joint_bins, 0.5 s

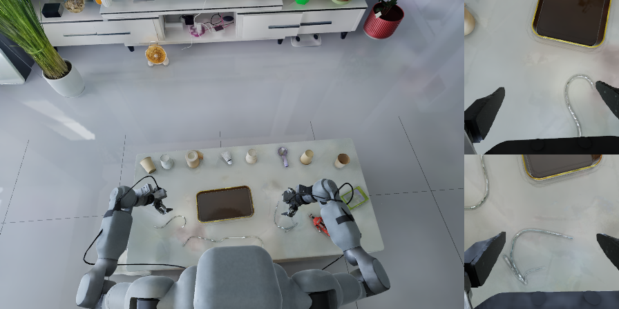R joints -54 39 14 92 -10 -16 -77, 397 -271 155, 6 42 -91, 99 -14 1, 100. L joints 54 -42 -19 -86 7 21 73, 437 310 152, 18 -44 -88, -92 -39 1, 100. Camera 41 12 1477, 44 -2 -90, -3 -100 1

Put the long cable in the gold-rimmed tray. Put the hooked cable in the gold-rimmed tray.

155 110 75 151 114 143 123 255 106 148 172 119 134 111 137 255
